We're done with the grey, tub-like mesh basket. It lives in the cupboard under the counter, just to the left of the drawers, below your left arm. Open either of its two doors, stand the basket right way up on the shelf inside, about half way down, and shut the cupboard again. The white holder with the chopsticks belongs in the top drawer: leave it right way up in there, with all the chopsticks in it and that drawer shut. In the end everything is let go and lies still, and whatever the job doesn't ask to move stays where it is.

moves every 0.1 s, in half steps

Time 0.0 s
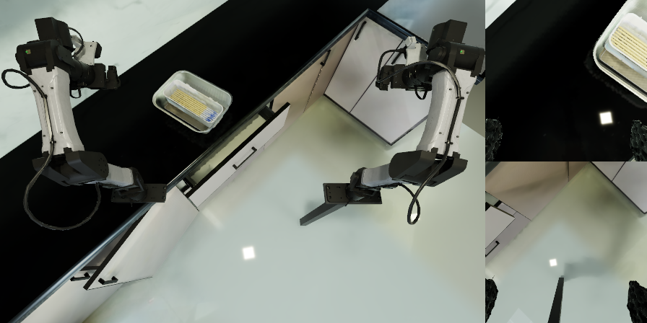C569 R618665378502590544600499498094 L394664377503590543600498499094

R477516504501490494500 L479510480498486491500
R456530508500480488500 L459522458497470481500
R431548509504470480492 L439534434497454471495
R422546512510464478492 L442530418501448464495
R421546512515464474490 L449526413507444461494
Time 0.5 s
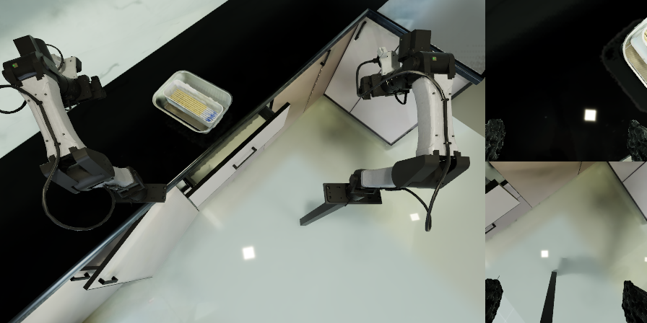C569 R606676378500592540598492517085 L381671366501592539595488527089

R423544518519464473494 L456532410508444457500
R421548520522464471492 L464542408507442454494
R423552520522466471494 L468544409507442454500
R421550518523466474492 L477546408508444455494
R424550516525466474494 L483546407512444457500
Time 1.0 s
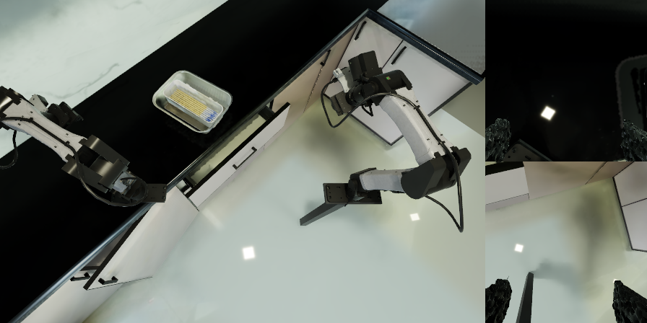C569 R589691378503590544586475545073 L367682346503591541565467569081

R422550514527466477492 L491546407514446458495
R421550512529466477494 L493546407514446460500
R419550511529466477492 L497544408516446460494
R419554509529466477495 L499548408516446458500
R417560507527466477492 L505550407518444457494
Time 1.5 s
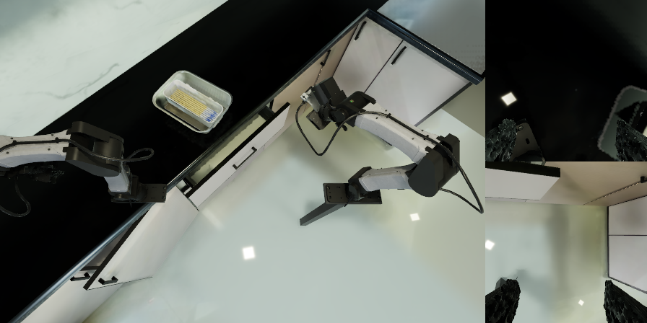C569 R572705376503584554565458563061 L360694322502589545519455588072

R418566501527466477494 L509548406520444457500
R417564497526464478492 L516544405524442460495
R418562495528464481494 L520540404524442460500
R416560490530464481492 L529538402525440462494
R417562486530462481494 L531538400525440462500
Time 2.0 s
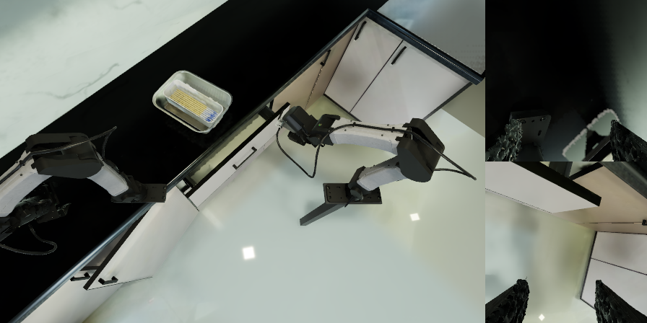C569 R556721371499578562538443573048 L361705298499584554467449579064

R416562482530462481492 L536538395523440464494
R419562479530462483494 L535536391521440463500
R419560475532462484492 L536536385519438465495
R422560469531460486494 L538540383517436464500
R425558468531460486500 L544546384519434463494
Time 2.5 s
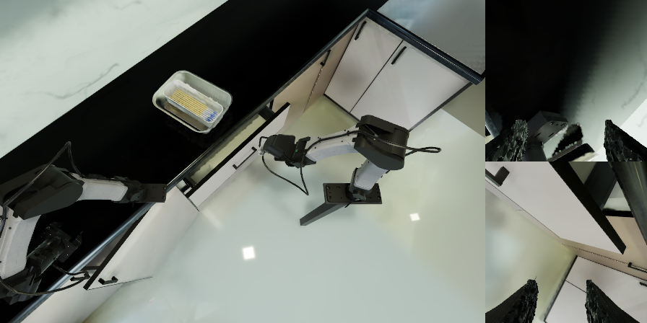C569 R541738364490571570506431572037 L367716273490578561427452549056

R425558464531460487500 L546550386521434463500
R427556464531460487500 L548558387521432463500
R431556465530462489500 L549562391523430464500
R438552462530462489500 L549570399525430464500
R440548460530464491500 L549578403525428464500
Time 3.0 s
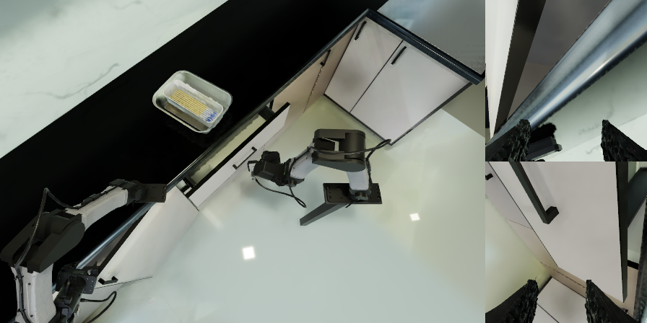C569 R529753355477564574478423560036 L376732248476576560406466506053

R442540452530464493500 L546588415527428464500
R443534447529464495500 L543596421529428465500
R439532454527466497500 L542596427528430469500
R436532464525468499500 L542594430528432473500
R440530503520480502500 L535590445529434477500
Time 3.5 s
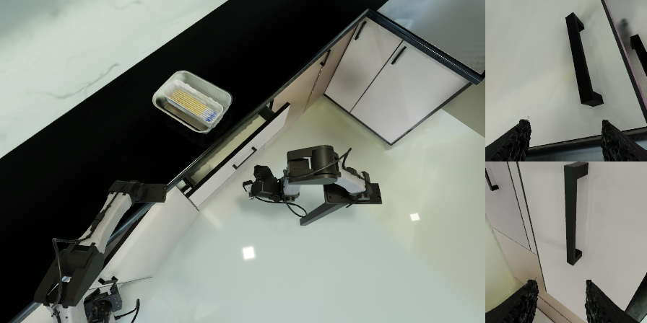C569 R521764345463557573458419542036 L385754229465577554408485463053

R447526533515490505500 L524590458528436479500
R452522550511496506500 L486578499527452487500
R457522557507500507500 L453566532524464492500
R460524550503498505500 L433544555521478498500
R464526540 L421536565518488501500
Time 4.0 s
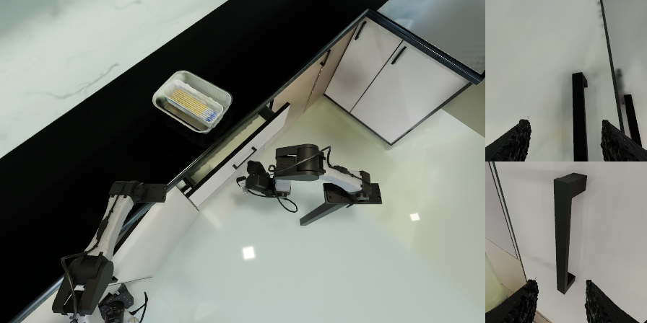C569 R514770354462553576459417537036 L384770228461576551419497442053

R472518521 L422526559513492505500
R482512509 L430518550509492504500
R488506500 L454504530507490505500
R490506500 L471490515507490505500
R490506500 L480478507507492505500
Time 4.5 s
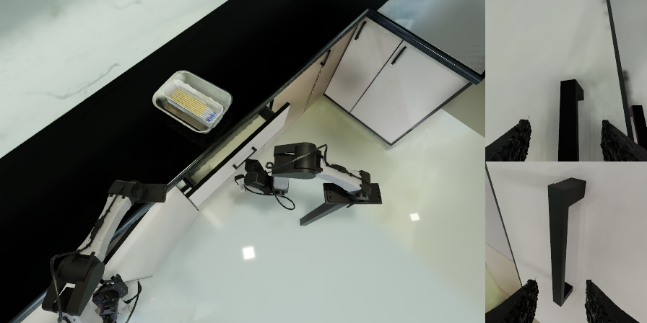C569 R512771356461553575458417536036 L375776235460576551419498441053

R492506500 L484474509509494504500
R494506501 L485472514511494504500
R496504501 L485472514511494504500
L487474514509496504500
L491476515510498502500
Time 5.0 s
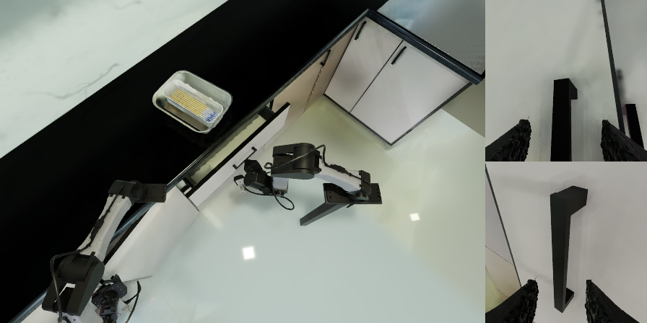C569 R511772356459552575458416536036 L374776234458575551421497439053

L493476515508500501500
L496480511508500501500
L499486508
L501494504
hold
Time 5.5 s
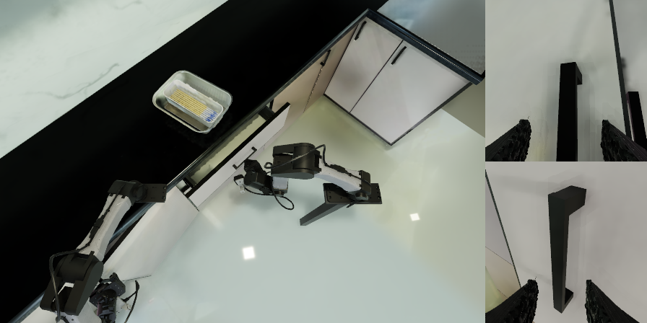C569 R511772356459552575459416536036 L373773236457572554421499438053

hold
L503502496
L503502496
L503502496
L503502496
L501502496
L501502496
L501502496
L501502496
L501502496
L501502496
L501502496
R499504506 L503500496498502500460
R496508509 L503496496496502499460
